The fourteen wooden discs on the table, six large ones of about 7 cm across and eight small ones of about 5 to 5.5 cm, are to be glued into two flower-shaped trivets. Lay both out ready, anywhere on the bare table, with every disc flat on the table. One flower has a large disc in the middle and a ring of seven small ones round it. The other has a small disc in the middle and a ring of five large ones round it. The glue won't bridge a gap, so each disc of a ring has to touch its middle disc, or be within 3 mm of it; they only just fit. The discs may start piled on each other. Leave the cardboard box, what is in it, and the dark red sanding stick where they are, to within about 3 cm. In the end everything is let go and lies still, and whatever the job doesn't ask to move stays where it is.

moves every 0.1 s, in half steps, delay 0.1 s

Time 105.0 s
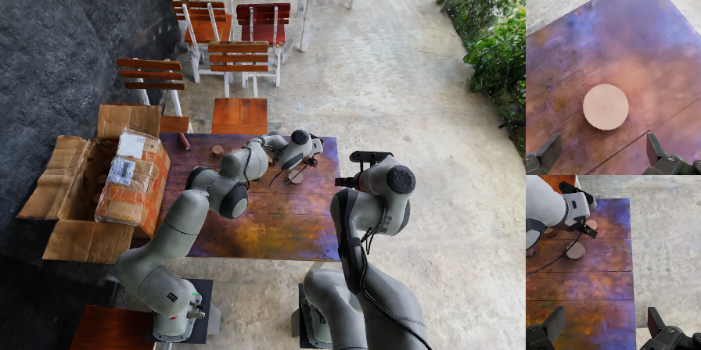C560 R583731373503589546600499496088e559680224 L557817452520594528583500444088e466713354

hold
L496498501
L496498501
L496498499
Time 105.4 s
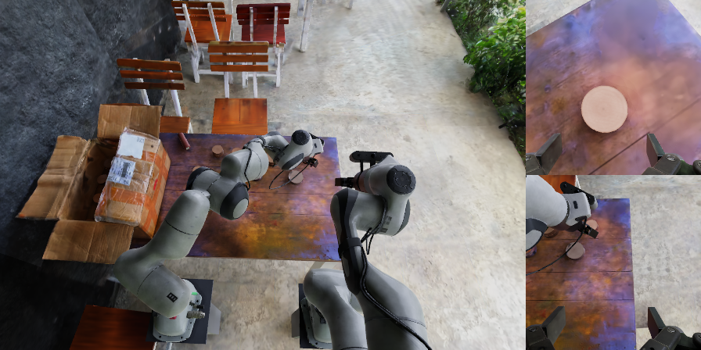C560 R583731373503589546600499496088e559680224 L558818453520594529582500443088e467714354

L496498499
L496498499
L496498499
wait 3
L508504510
L515508519
L519510526
L525518529
L527524528
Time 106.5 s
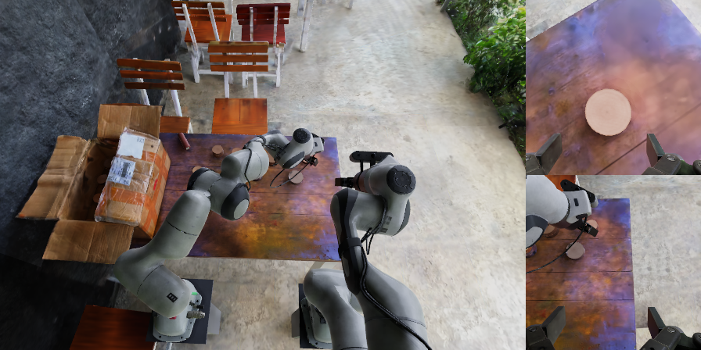C560 R583731373503589546600499496088e559680224 L558817455518594529583501444088e468717355

L526528525
L524526523
L521520520
L519518518
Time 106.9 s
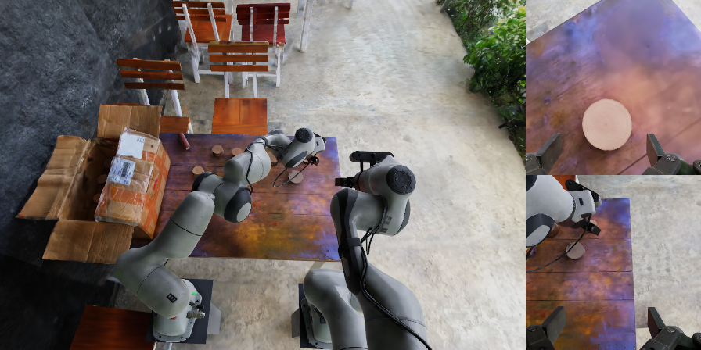C560 R583731373503589546600499496088e559680224 L559820457518594529582502443088e469723355

L517518517
L515518515
L514516511499498494500
L513512507497498493500
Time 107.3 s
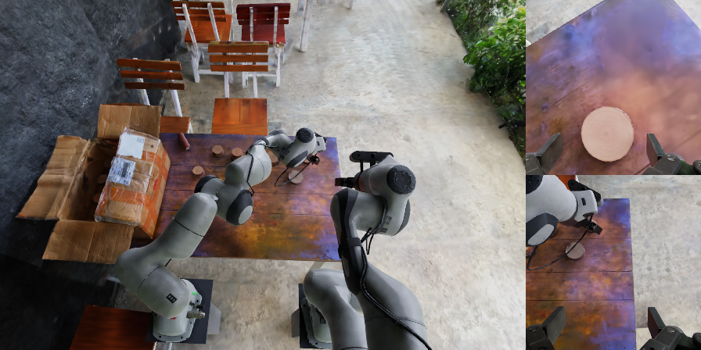C560 R583731373503589546600499496088e559680224 L560821459517594530582503443088e470728355

L511510504497500493500
L509506504497500495500
L510506502497500495500
L508506501
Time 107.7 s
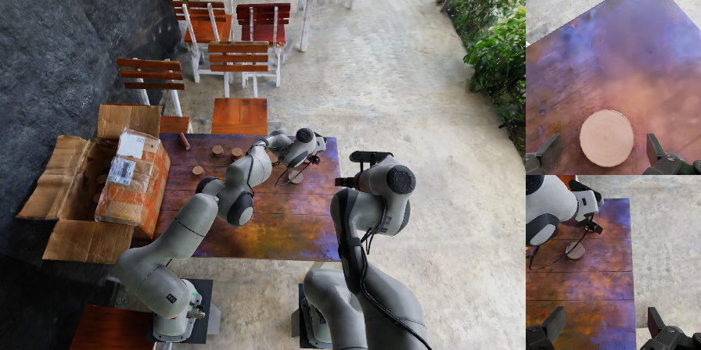C560 R583731373503589546600499496088e559680224 L561822460518594529582502443088e471730355

L506506501
L504504499
hold
hold
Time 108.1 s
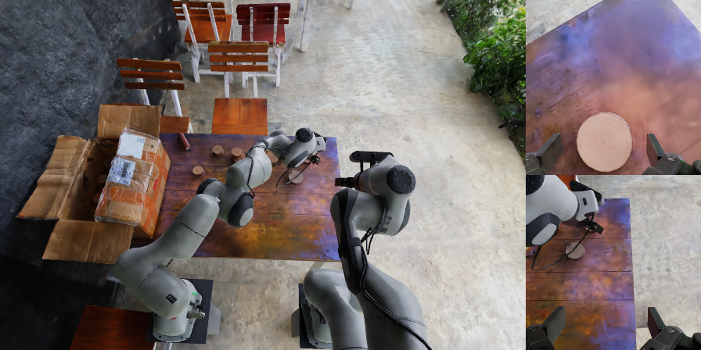C560 R583731373503589546600499496088e559680224 L562823460519594529583500444088e471732355

hold
hold
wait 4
L496498499500500500460
L496498499500500500460
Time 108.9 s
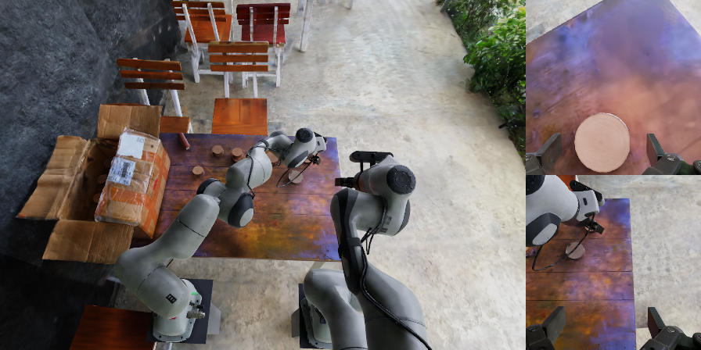C560 R583731373503589546600499496088e559680224 L562823460520594529583500443087e471732355

L496498499500500500460
L496498499500500500460
L496498499500500500460
L496500499500500500460
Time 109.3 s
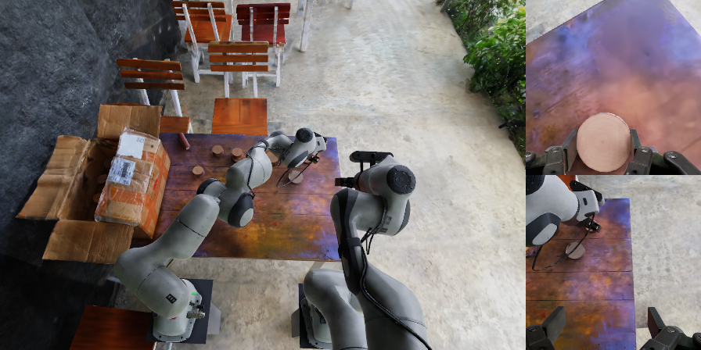C560 R583731373503589546600499496088e559680224 L562823460520594529583500444056e471732355

L496500499500500500460
hold
hold
hold
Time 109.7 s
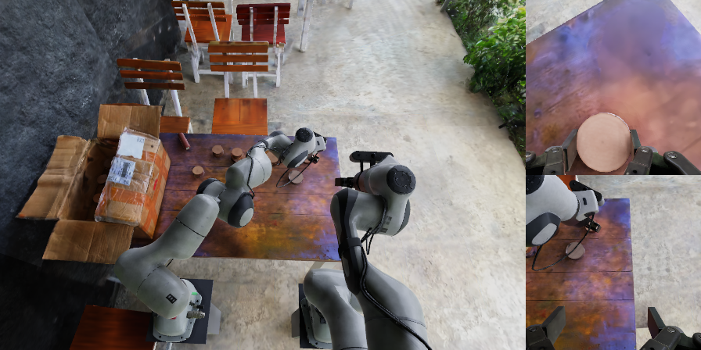C560 R583731373503589546600499496088e559680224 L562823460519594529583500444056e471732355

hold
L502486498
L502474500
L494456489500504500490
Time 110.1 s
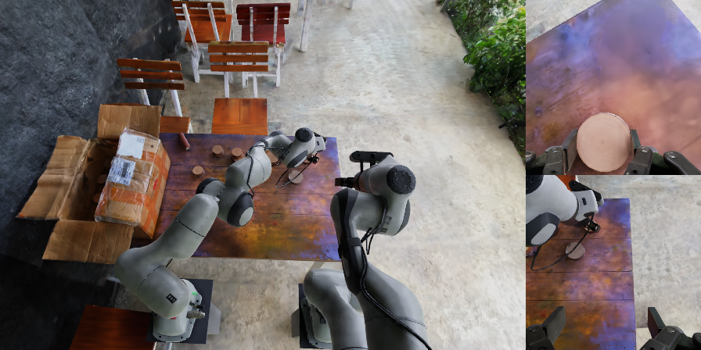C560 R583731373503589546600499496088e559680224 L562822459520594528582500443056e470729355

L484444479500508500490
L464450454500516500490
L445462435500520502490
L432474420500524502490
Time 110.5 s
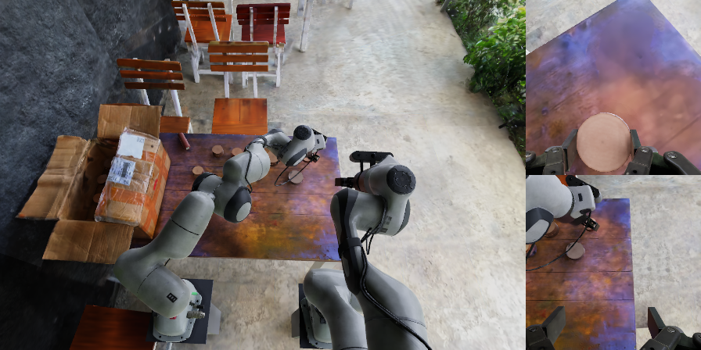C560 R583731373503589546600499496088e559680224 L561815456523593528579499439056e467718355

L421486410499524504490
L420490405499526504490
L422492406501524504490
L440492430502520502490
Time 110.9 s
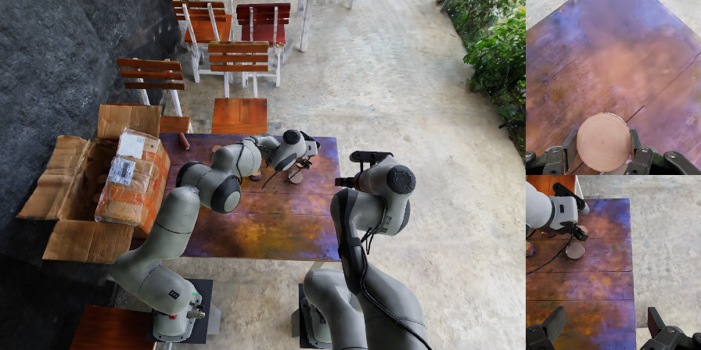C560 R583731373503589546600499496088e559680224 L552815446525594524572498431056e460703354

L443492434502518502490
L445490437502520502490
L441490434504522501490
L452488450504518501490
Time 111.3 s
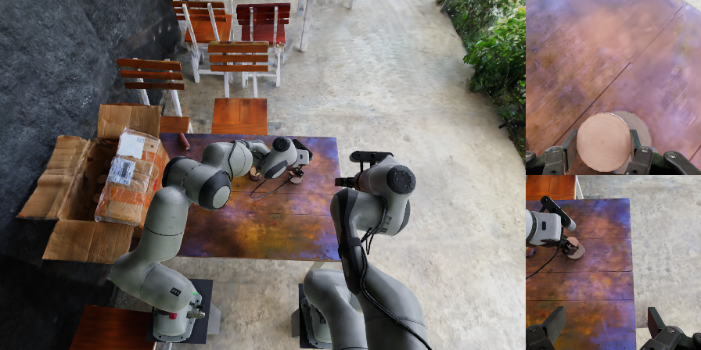C560 R583731373503589546600499496088e559680224 L544815434527594521564498424056e453692352

L449488448504518501490
L449486446504520501490
L446486441504522499490
L456486455504518499490
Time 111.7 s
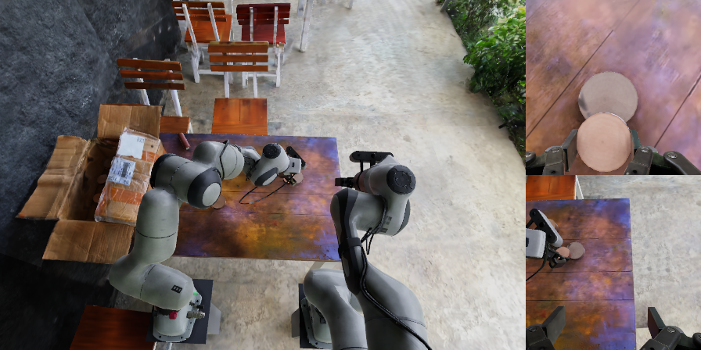C560 R583731373503589546600499496088e559680224 L536815424529594518556499417056e447686350

L452486454504518499490
L452488452504518499490
L449490446504520499490
L460488462504516499490
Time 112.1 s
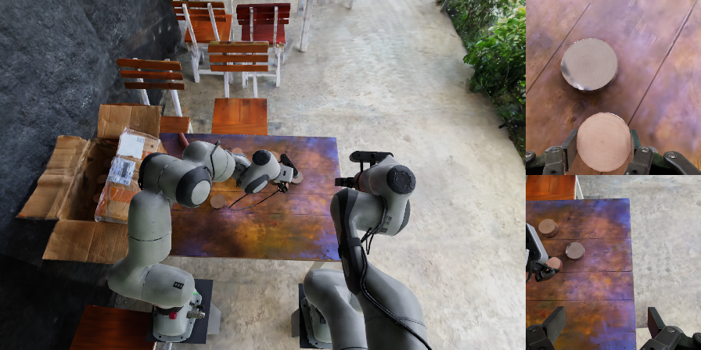C560 R583731373503589546600499496088e559680224 L528816414531594515548498412056e441680348

L459488460504518499490
L457488459504518499490
L457488457504520499490
L468488474506514499490
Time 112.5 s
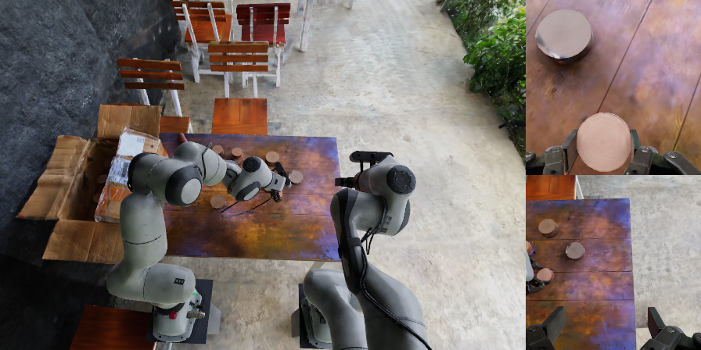C560 R583731373503589546600499496088e559680224 L521817403532594511538498408056e436677346

L473490483507512497490
L480490490507512497490
L485492493507512497490
L491490502507508497490
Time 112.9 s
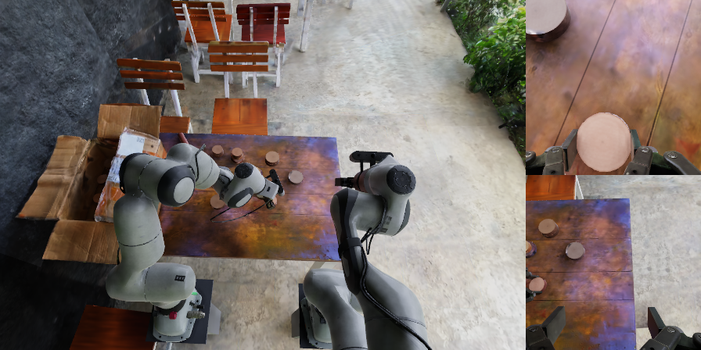C560 R583731373503589546600499496088e559680224 L514819395533594508530498405056e432674345

L498494512507506497490
L505496519507504497490
L508498524506502499490
L507502528506502499490
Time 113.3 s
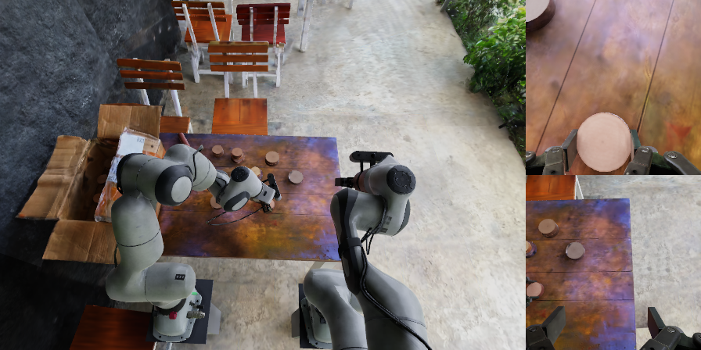C560 R583731373503589546600499496088e559680224 L512820392533594507528497404056e430674345

L508500532507500497490
L512502533507500497490
L514506531507500497490
L516510532
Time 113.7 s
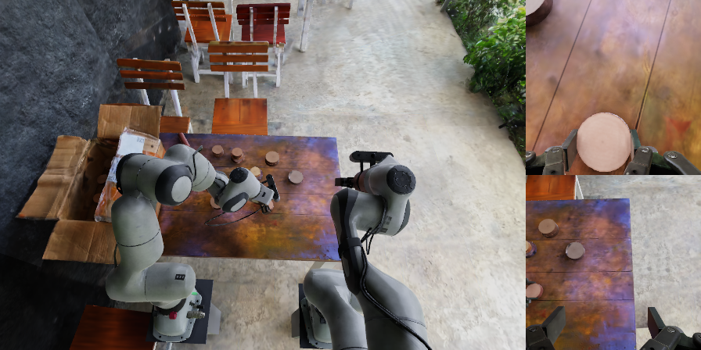C560 R583731373503589546600499496088e559680224 L511821392533594507527498404056e430674345

L518508532
L520504532
L522502533
L522502535
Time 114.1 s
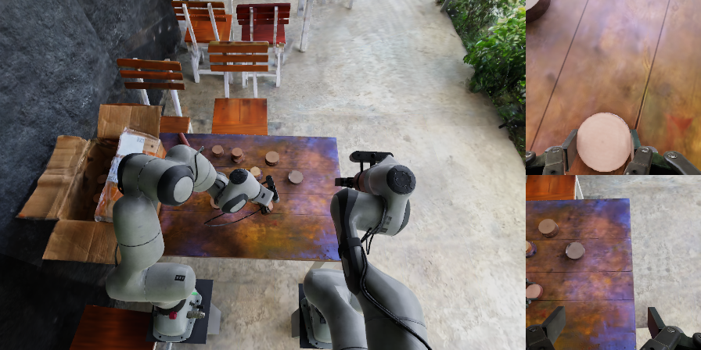C560 R583731373503589546600499496088e559680224 L510822391532594507527498404056e431675345

L522502535
L522502535
L520502532
L519502526
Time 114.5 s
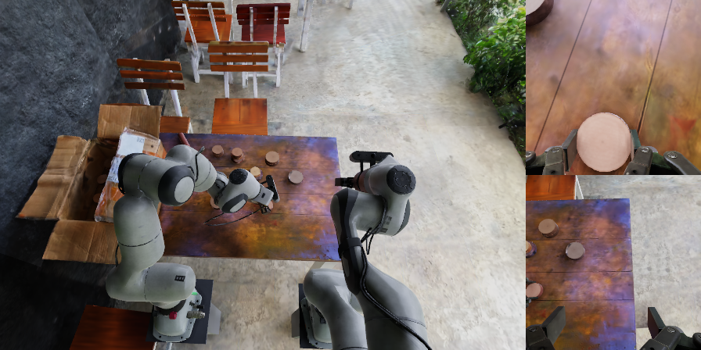C560 R583731373503589546600499496088e559680224 L511822393533594509526500403056e432675345

L517504517
L511506508
L504504503
hold
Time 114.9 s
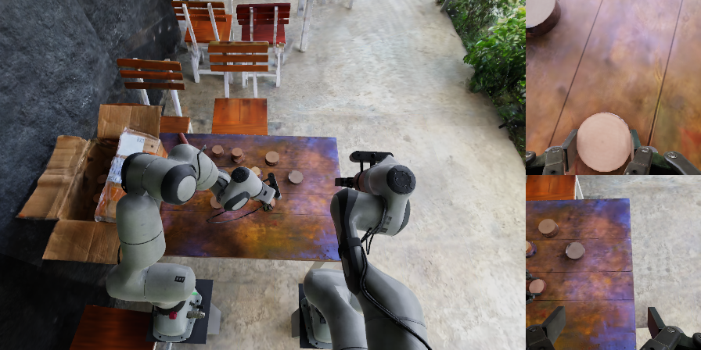C560 R583731373503589546600499496088e559680224 L513822396534594510526500404056e433676347

L496498497
L494496497
L494496497
L494496497
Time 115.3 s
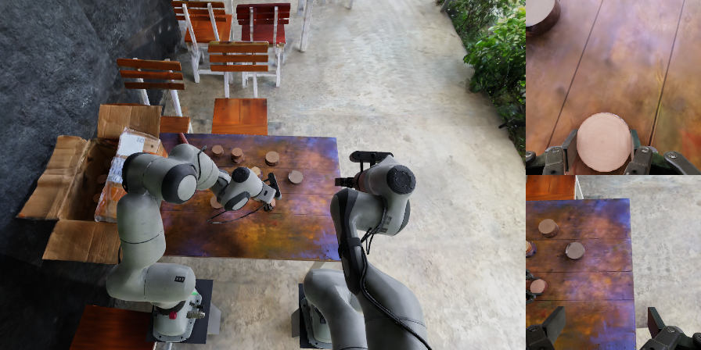C560 R583731373503589546600499496088e559680224 L514823396534594509527500404056e433677347

L494496497
L494496497
L494496497
L494496497
L494496497500500502532
L494496497500500502532
L494496497500500502532
L494496497500500502523
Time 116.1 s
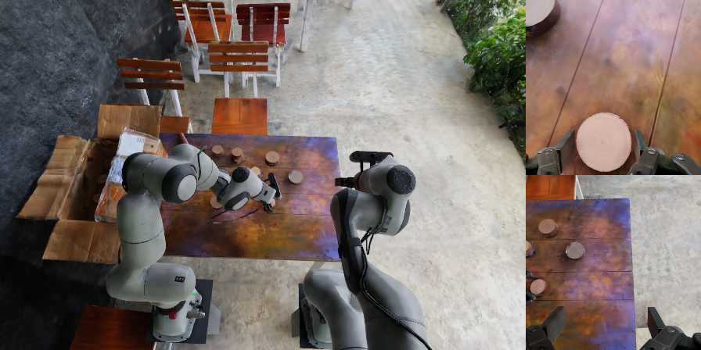C560 R583731373503589546600499496088e559680224 L514823396534594509527500404071e433677347

L494496497500500502512
L494496497
L496496497
L498498498
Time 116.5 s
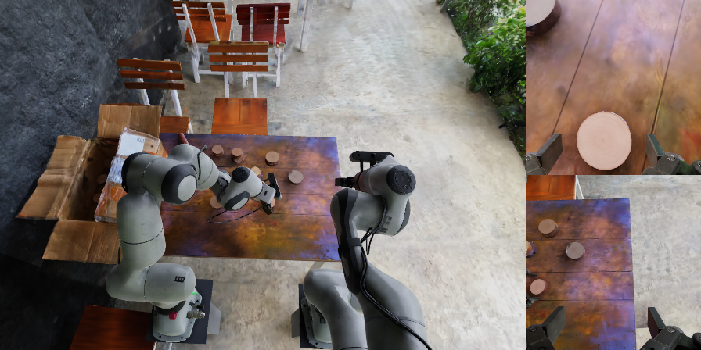C560 R583731373503589546600499496088e559680224 L513823396534594510527500404088e433677347

hold
hold
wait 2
L502490500497500507500
L500480500495500517500
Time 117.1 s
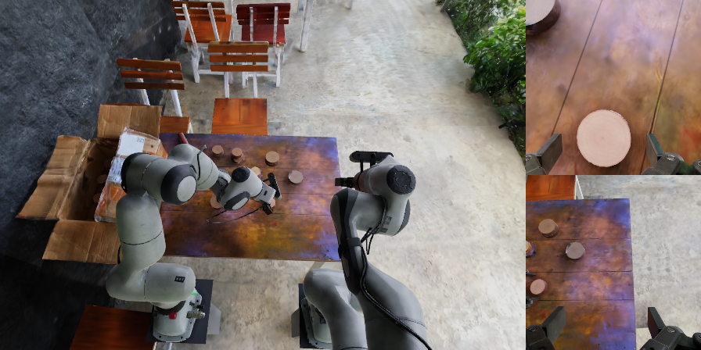C560 R583731373503589546600499496088e559680224 L513822395533594509527500404088e433676346

L498460510494502523500
L500440522495506528500
L495442538496512524500
L489454549496518520500
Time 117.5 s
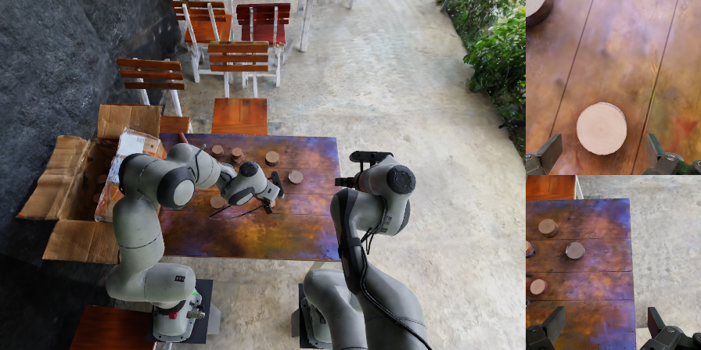C560 R583731373503589546600499496088e559680224 L511818395521598505525500403088e433673343

L486472554497522514500
L483486556496526511500
L487494559494528509500
L489496559494528509500
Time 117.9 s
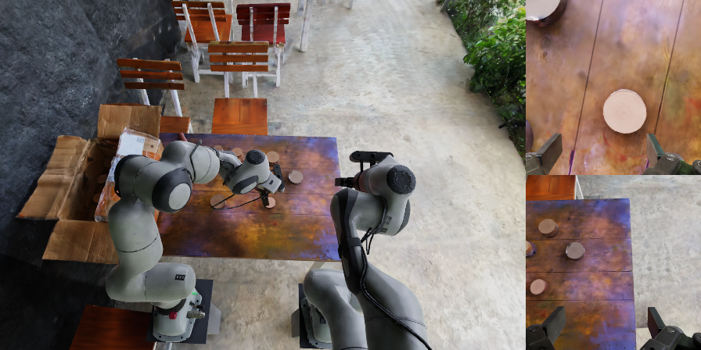C560 R583731373503589546600499496088e559680224 L506812401510599504516502401088e432670340

L494500562494528509500
L498504563494528509500
L492508576495534507500
L485512591495540505500
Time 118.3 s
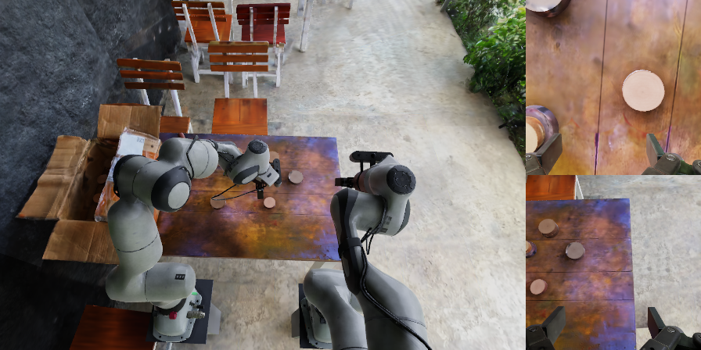C560 R583731373503589546600499496088e559680224 L501809408502600502505502400088e431671340

L485516589495538503500
L480520594496538499500
L480520596496540497500
L484522586495538495500
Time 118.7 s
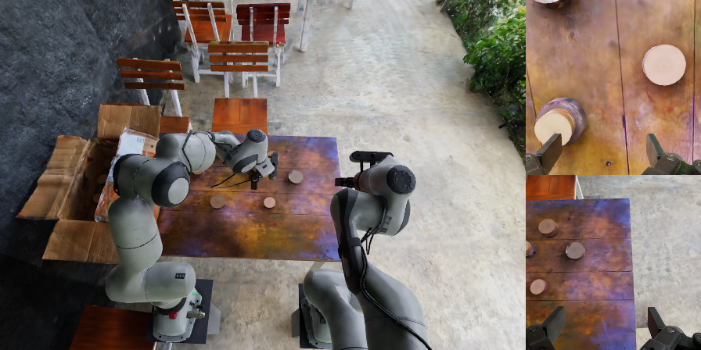C560 R583731373503589546600499496088e559680224 L495806418498600502488501401088e429673343

L484520586495536495500
L487522581495534495500
L492522574497532495500
L496522566497530495500
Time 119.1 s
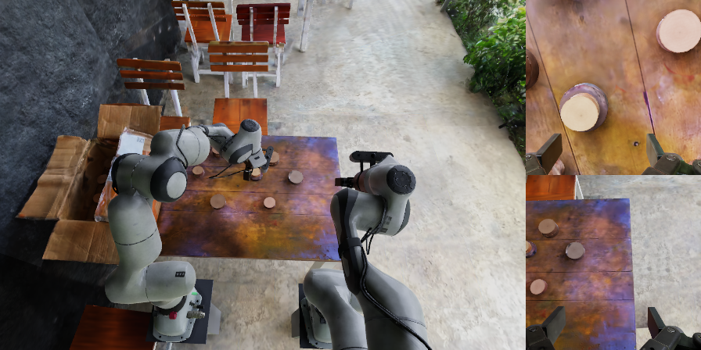C560 R583731373503589546600499496088e559680224 L490805428498600501473500404088e426676347

L505526550497522495500
L508534542497520495500
L510540534497518495500
L510544532497516495500
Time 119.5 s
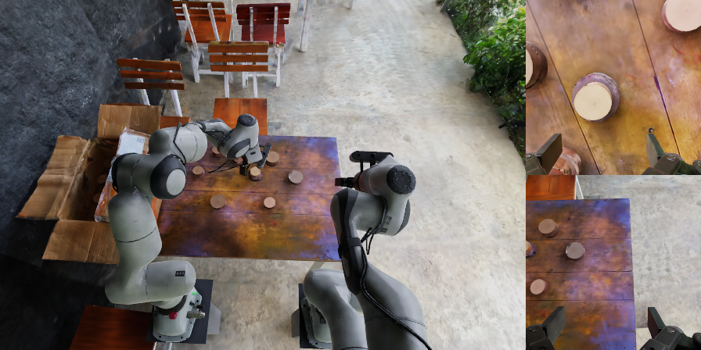C560 R583731373503589546600499496088e559680224 L487805434498600501465500406088e425678349

L508544532497516495500
L506544534497514495500
L506544534497514495500
L506544534497514495500
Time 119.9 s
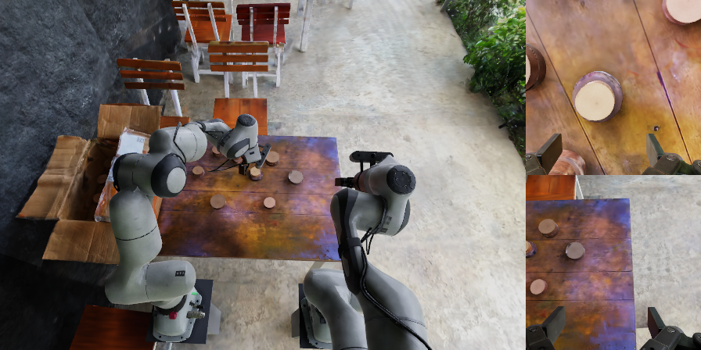C560 R583731373503589546600499496088e559680224 L487807435498600501461500408088e424680351

L507540530497512495500
L509536526497510495500
L510534522496508497500
L510530520498508498500
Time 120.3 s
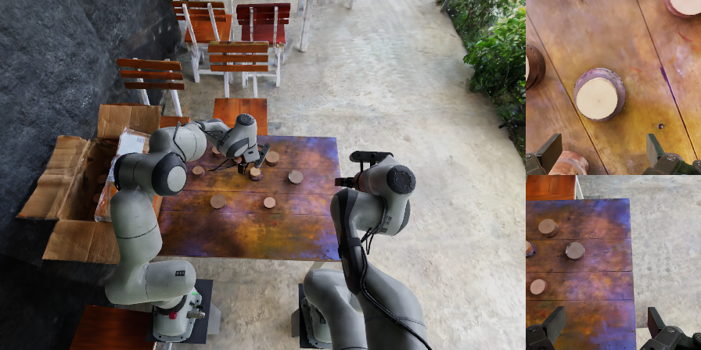C560 R583731373503589546600499496088e559680224 L486809437498600501459500409088e424682353

L510530520498508498500
L513530519499508496500
L513528517499506496500
L512526512
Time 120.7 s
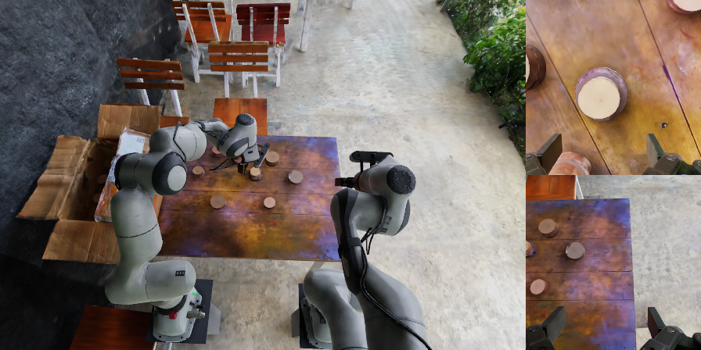C560 R583731373503589546600499496088e559680224 L487810438499600500456500410088e424683354

L508518510
L507506505
L504496503
L502492500
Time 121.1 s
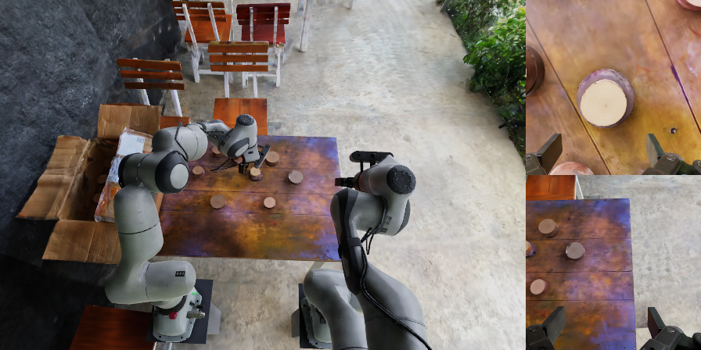C560 R583731373503589546600499496088e559680224 L488813439500600499456499410088e424686356

L498490500
L496492497
L495494495
L493494495
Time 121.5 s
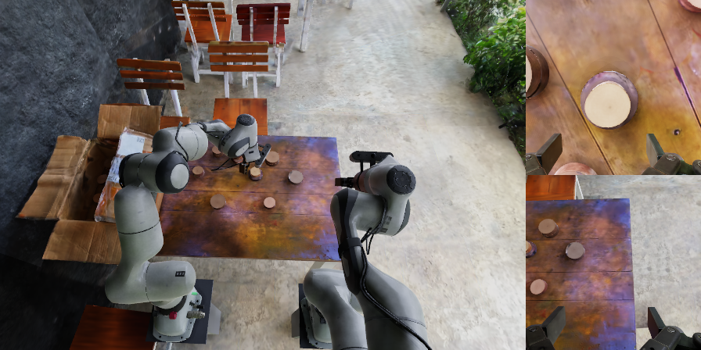C560 R583731373503589546600499496088e559680224 L488813440501600500456500410088e425686356

L493494495
L493494495
L493496493
L496498491
L496500491
L497500493
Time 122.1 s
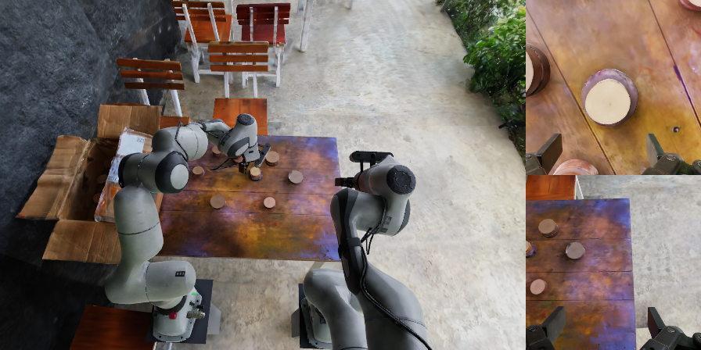C560 R583731373503589546600499496088e559680224 L488812440500600500455500411088e425686356

hold
hold
hold
hold
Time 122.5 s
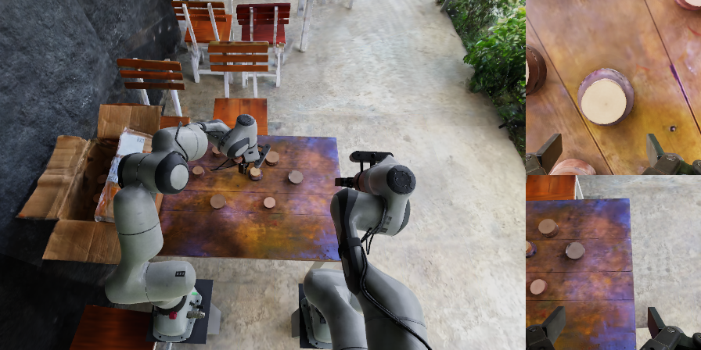C560 R583731373503589546600499496088e559680224 L487812439500600500455500411088e425685355

L515506495
L527512489
L531514486
L535518486
L532520490
L527522495
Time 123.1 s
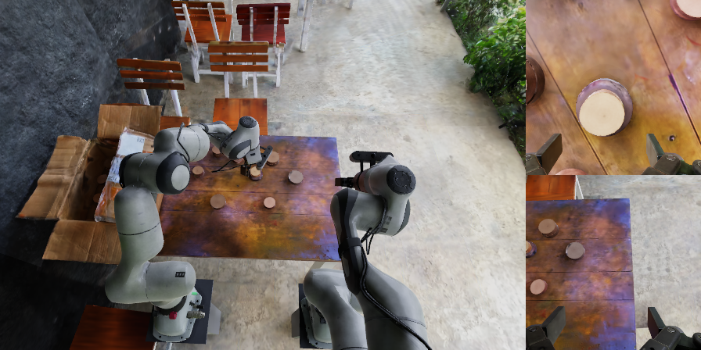C560 R583731373503589546600499496088e559680224 L491813437500600500455500411088e426685355

L525524499
L520522502
L520526502
L520528502
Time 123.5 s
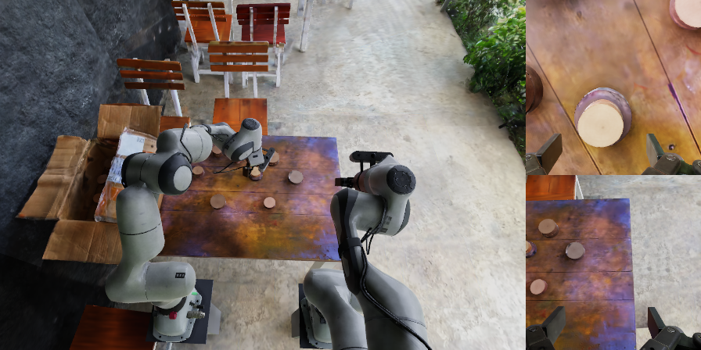C560 R583731373503589546600499496088e559680224 L493814435500600500455500411088e427685355

L520530502
L518528503
L515524505
L513522507
